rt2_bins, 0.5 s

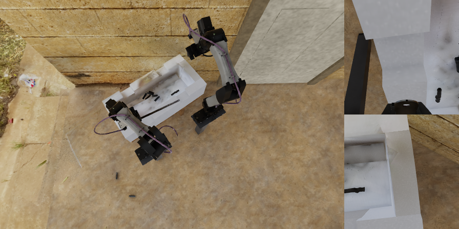R 270 -261 748, 45 -3 -89, -4 -100 1, 87. L 159 190 580, 3 -36 -93, 100 -6 5, 11. Camera -211 201 1585, 27 -17 -95, -54 -84 0

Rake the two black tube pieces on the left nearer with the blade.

0 128 128 128 128 128 128 6 130 97 102 127 128 134 255
